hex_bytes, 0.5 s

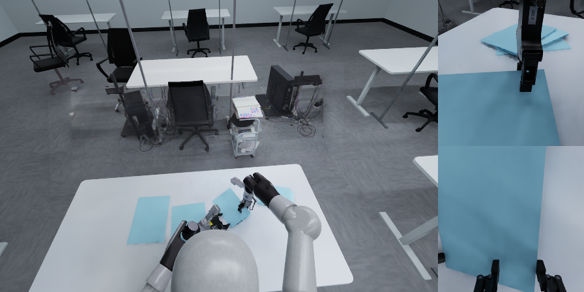R 131 1129 580, -9 100 -1, 84 8 54, 46. L 10 1169 529, 70 54 47, 56 0 -83, 69. Camera 1183, -1 71 70, 100 2 0

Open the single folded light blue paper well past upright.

8097606E173C9167EF5BA800800800800800800000
